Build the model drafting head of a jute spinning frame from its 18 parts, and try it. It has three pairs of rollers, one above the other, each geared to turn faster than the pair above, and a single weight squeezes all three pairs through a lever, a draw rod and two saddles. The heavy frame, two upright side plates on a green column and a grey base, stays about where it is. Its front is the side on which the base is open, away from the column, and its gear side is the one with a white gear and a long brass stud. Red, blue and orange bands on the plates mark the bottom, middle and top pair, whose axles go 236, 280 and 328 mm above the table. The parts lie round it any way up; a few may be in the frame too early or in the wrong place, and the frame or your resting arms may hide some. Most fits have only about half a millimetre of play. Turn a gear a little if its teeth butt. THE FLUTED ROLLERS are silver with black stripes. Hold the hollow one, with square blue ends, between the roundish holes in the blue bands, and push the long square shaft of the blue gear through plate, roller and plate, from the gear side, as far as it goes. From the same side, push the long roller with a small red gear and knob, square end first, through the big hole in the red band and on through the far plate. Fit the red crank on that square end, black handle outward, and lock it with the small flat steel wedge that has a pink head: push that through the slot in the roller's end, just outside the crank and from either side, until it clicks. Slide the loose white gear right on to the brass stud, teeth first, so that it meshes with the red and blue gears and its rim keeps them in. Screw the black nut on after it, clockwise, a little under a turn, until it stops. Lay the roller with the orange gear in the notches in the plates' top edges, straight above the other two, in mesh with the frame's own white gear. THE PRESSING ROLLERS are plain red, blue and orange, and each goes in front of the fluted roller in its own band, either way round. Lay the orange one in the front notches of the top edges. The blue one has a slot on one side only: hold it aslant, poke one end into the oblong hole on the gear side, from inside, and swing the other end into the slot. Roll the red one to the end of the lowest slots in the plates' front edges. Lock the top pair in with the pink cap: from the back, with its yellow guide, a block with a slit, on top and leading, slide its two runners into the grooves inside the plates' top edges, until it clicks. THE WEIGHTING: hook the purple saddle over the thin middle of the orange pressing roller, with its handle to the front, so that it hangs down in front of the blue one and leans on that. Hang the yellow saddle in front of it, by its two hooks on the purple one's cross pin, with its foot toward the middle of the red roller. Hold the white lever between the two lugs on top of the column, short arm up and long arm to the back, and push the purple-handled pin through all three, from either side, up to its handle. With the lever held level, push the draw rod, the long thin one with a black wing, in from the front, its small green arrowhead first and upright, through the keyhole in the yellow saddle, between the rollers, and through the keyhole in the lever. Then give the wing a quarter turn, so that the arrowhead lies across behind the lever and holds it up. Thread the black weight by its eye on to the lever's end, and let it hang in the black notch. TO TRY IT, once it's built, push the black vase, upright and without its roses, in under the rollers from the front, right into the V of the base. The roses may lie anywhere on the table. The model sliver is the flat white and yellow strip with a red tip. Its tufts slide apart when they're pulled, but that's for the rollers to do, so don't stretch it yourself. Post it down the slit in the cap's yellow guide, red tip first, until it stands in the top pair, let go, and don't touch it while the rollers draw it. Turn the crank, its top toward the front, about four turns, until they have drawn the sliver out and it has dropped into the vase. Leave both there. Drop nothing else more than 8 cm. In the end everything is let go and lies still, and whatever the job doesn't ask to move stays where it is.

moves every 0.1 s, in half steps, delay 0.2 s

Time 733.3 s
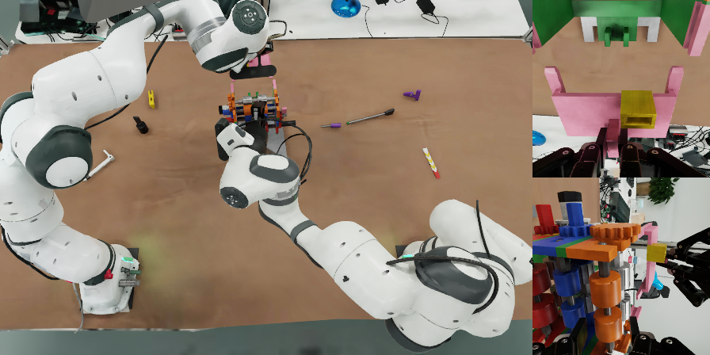C567 R497711394518537591497408538048e572662256 L487703437495587550400500490013e394639330

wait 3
L502498493497502500490
L503498487496502498490
L503498487
L503498482492504496490
L502498477491504495490
L501498479491504495490
L499498483492504496490
L498498486493506498490
L498500488493506498490
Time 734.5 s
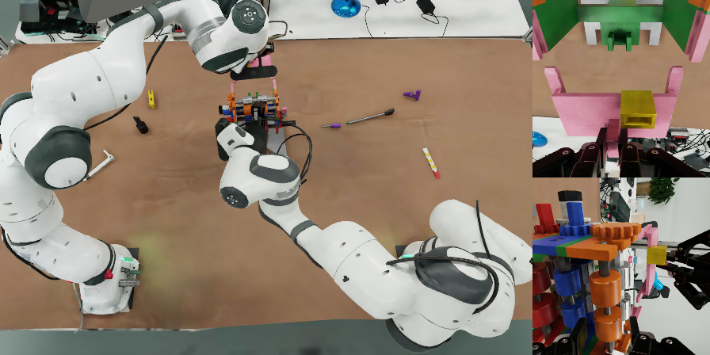C567 R497711394518537591497408538048e572662256 L488703436496587548400501490013e394639330

L498500488493504498490
L498500488493504498490
L500500487493504498490
L500500487493504498490
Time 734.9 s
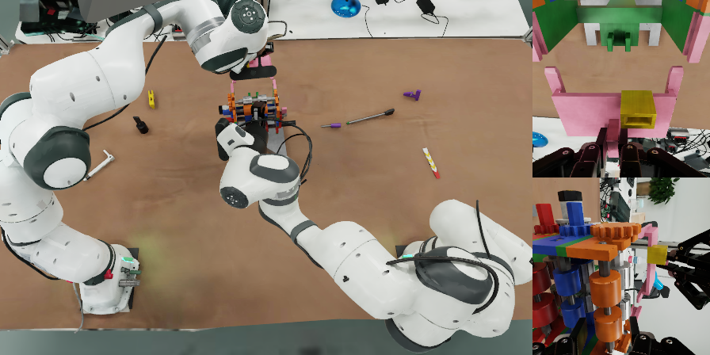C567 R497711394518537591497408538048e572662256 L488703435497588548400501491013e394639329

L501500489493504498490
L499500490493504498490
L498498491496504498490
L496498493
L499498493
L499498493
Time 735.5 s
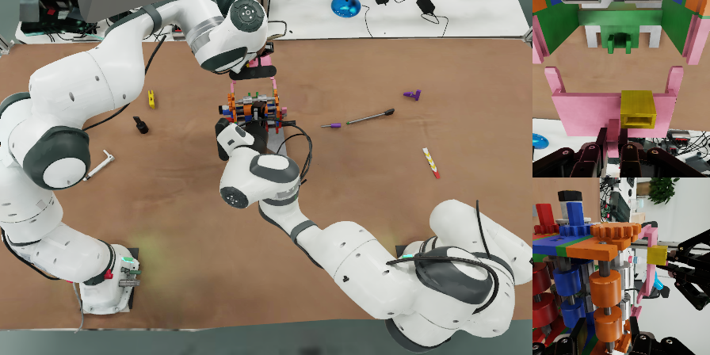C567 R497711394518537591497408538048e572662256 L488703435497588547400502491013e393639329

L499500493
L499500493
L499500493
L499500493
L501498494
L499498496
hold
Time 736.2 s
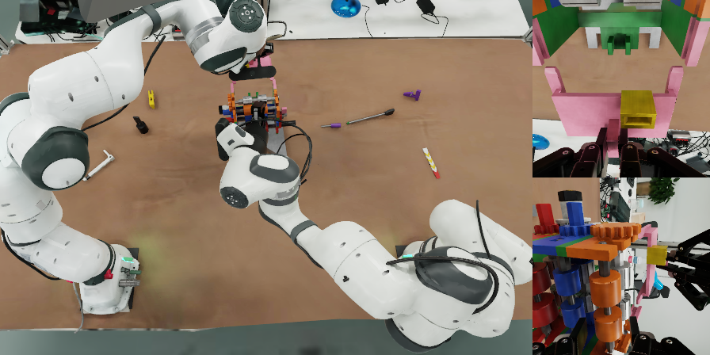C567 R497711394518537591497408538048e572662256 L488703434498588547400502492013e393639329

hold
hold
hold
hold
hold
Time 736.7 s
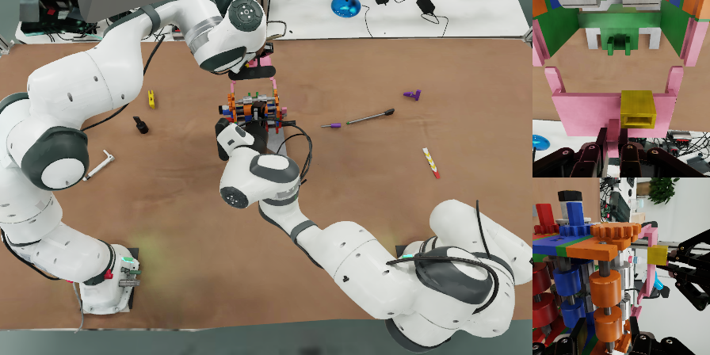C567 R497711394518537591497408538048e572662256 L488703434498589546400502492013e393638329

hold
hold
hold
hold
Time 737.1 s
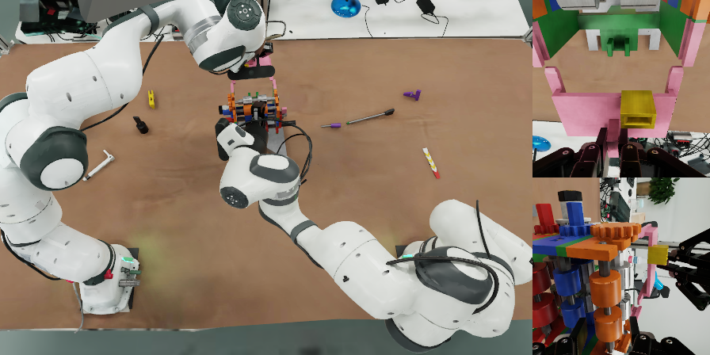C567 R497711394518537591497408538048e572662256 L488703434499589546400502493013e393638329

L502500496
L501500492
L501500492
L499500493
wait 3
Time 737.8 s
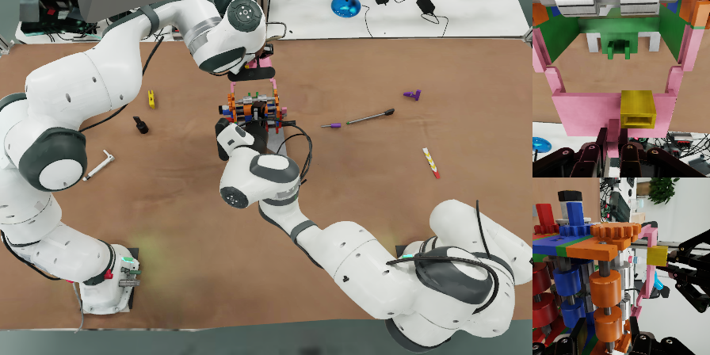C567 R497711394518537591497408538048e572662256 L488703433499589546400502493013e393638328

hold
L502500496
L501500492
L501500492
L502500493
L502498496
hold
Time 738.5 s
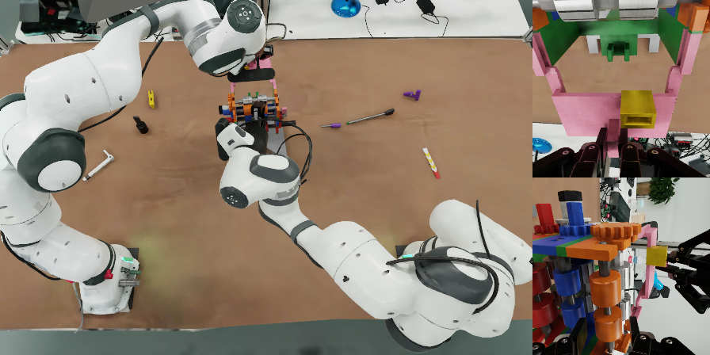C567 R497711394518537591497408538048e572662256 L488703432499589546400502494013e392638328

hold
L499500493
L501500489
L501500489
L499500490
L501500494
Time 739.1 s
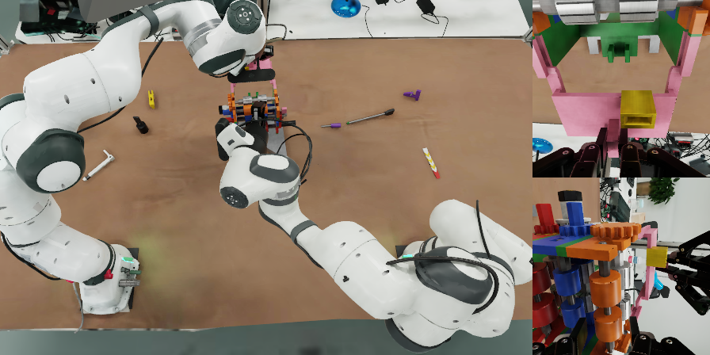C567 R497711394518537591497408538048e572662256 L488703431499589546400502494013e392637327

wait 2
L501498494
L499500490
L499498490
L499498493
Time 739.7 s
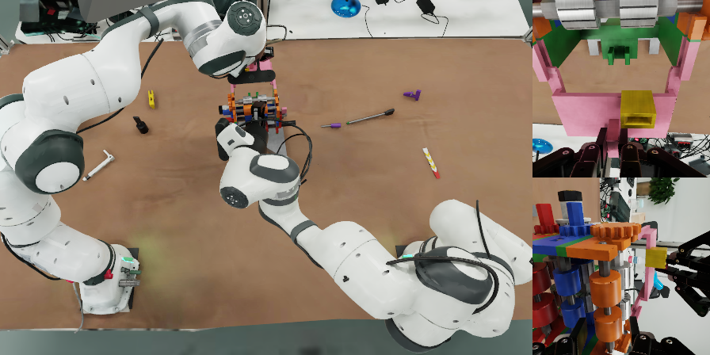C567 R497711394518537591497408538048e572662256 L488703430499589546400502493013e392637327

L499498496
hold
hold
R498496488
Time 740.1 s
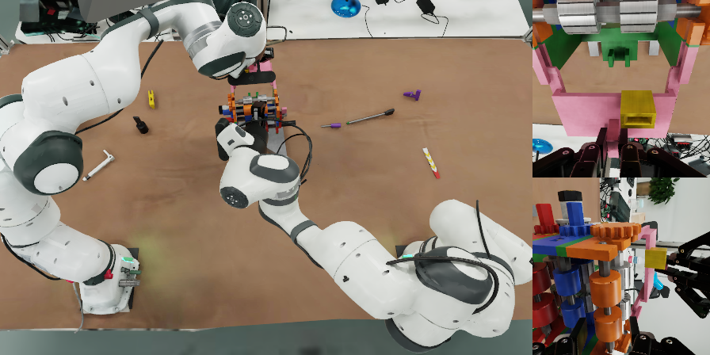C567 R497711394518537591497408538048e572662256 L488703430499589546400502493013e392637326

R495490475
R492486462
R494480453
R495476444
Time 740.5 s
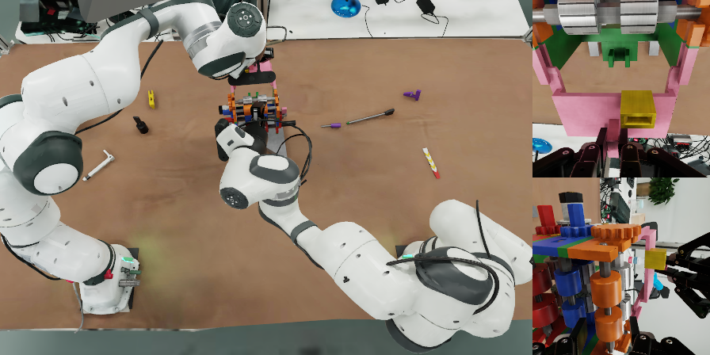C567 R496710392517537591497408538048e573662255 L488703429499589546400502493013e392637326

R499474439
R509470430494504505494
R524466423490504513494
R556474443482504523495
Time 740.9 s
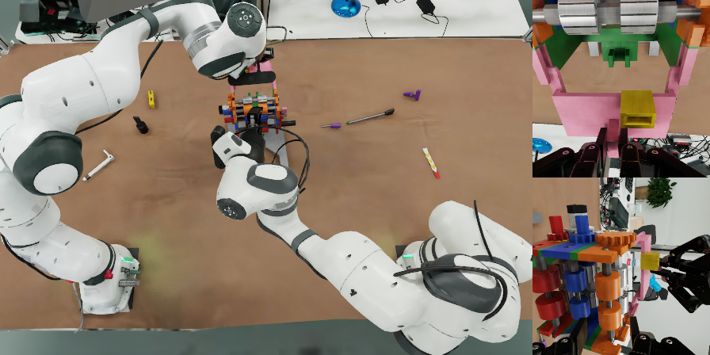C567 R494707385516537592497407538048e577661252 L488703429499589546400502493013e392637326

R588486466476506528500
R595504486476506528500
R599524506475506526500
R595536517476504525500
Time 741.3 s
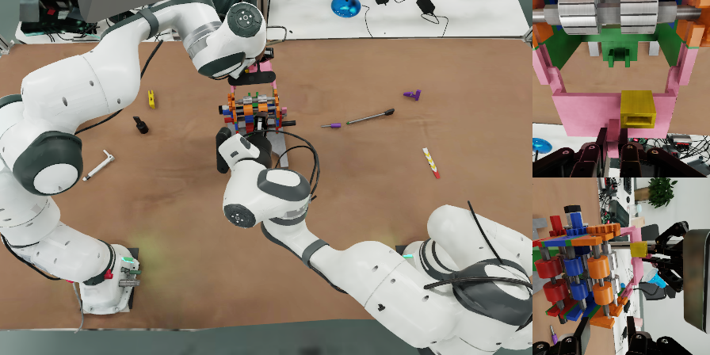C567 R501699378513544589508410543042e585655248 L488703429499589546400502493013e392637326

R597538523478506524500
R572534515484504518500
R572536515486504514500
R572536518485504513500
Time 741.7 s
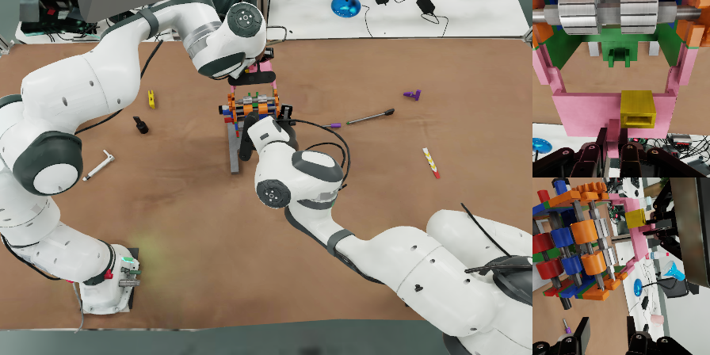C567 R515701383509553584518416551042e594648249 L488703429499589546400502493013e392637326

R581536526485504513500
R565532519486502512500
R566536520485502510500
R568540522482502510500
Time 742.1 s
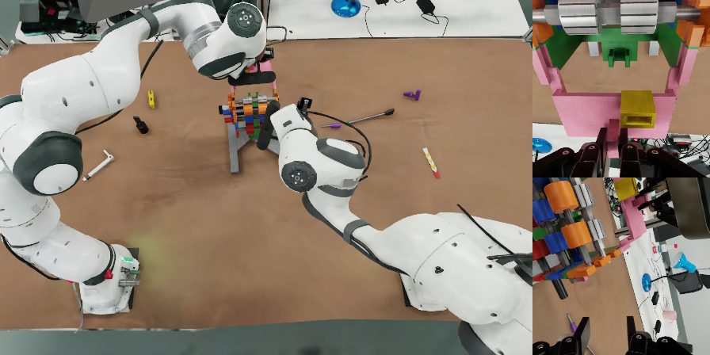C567 R525702388508558581525420554042e600644250 L488703429499589546400502493013e392637326

R577540527479502509500
R561538520481502508500
R560540523481500508500
R560544523481500505500
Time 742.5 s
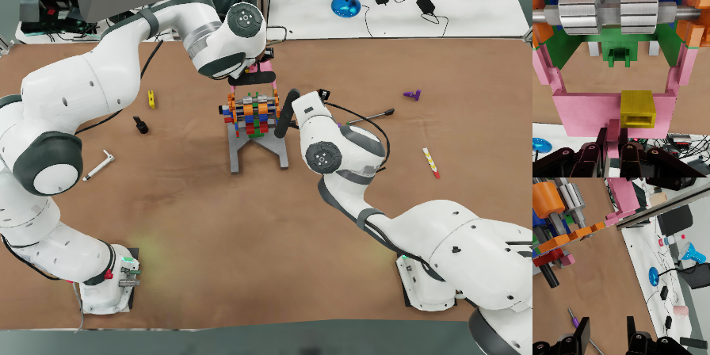C567 R536704394506563578531425558042e604641253 L488703429499589546400502493013e392637326

R568546529480502507500
R554544521483500504500
R555544522483500504500
R556546524481500505500
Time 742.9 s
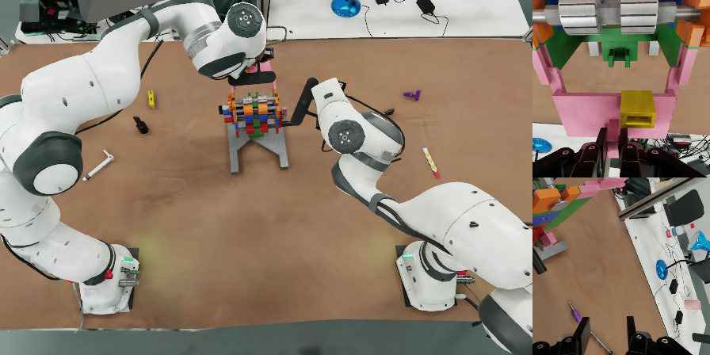C567 R546706400505568573535430562042e607637257 L488703429499589546400502493013e392637326

R566548529481502505500
R551544520483500504500
R550546523483500504500
R552548525480500504500
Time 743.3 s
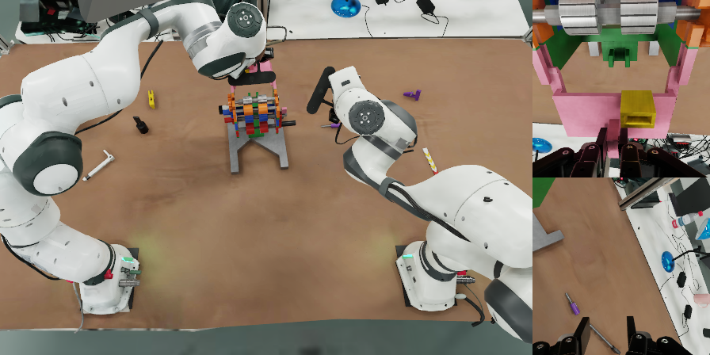C567 R556708406504572569539435566042e610634262 L488703429499589546400502493013e392637326

R561550530478500505500
R546546521480500504500
R546548524480500504500
R547550526478500502500
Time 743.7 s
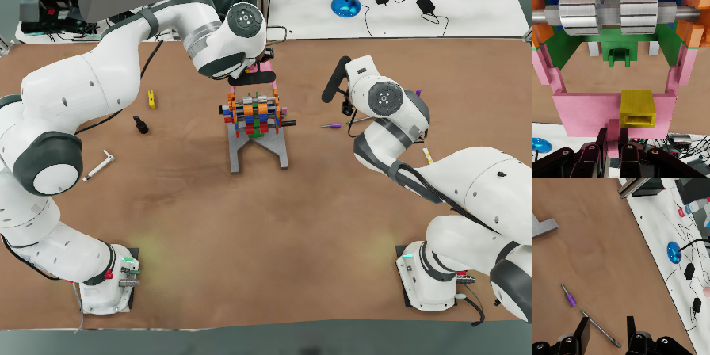C567 R567711412504577564542441569042e612631268 L488703429499589546400502493013e392637326

R552550532477500504500
R537542526480500504500
R538544531478500502500
R541546534480500501500
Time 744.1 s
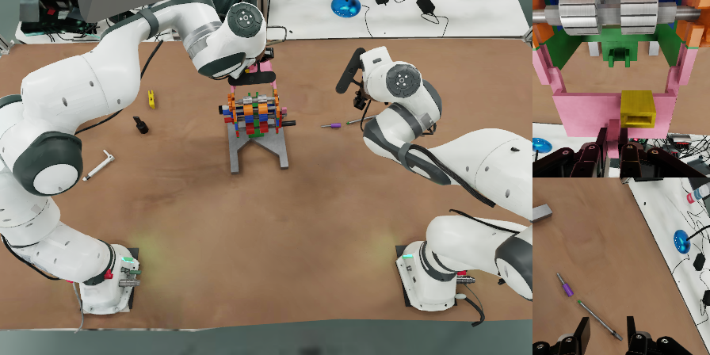C567 R577715417503581558545447572042e615629275 L488703429499589546400502493013e392637326

R552548537477500501500
R541544528480500498500
R545544533477500498500
R549546534477502498500
